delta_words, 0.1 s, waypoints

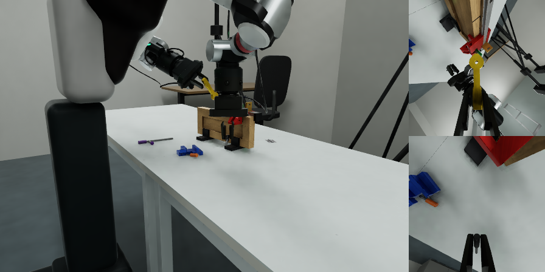R 74 231 929, 5 100 9, 99 -3 -16, 11. L -4 78 1104, 81 50 -32, 59 -65 48, 15. Camera 328, 0 25 97, 100 0 0

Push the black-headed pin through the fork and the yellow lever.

R right 15 up 30 away 10 tipaway 5 cw 24 close 10 L right 40 down 30 near 70 tipaway 0 close 15
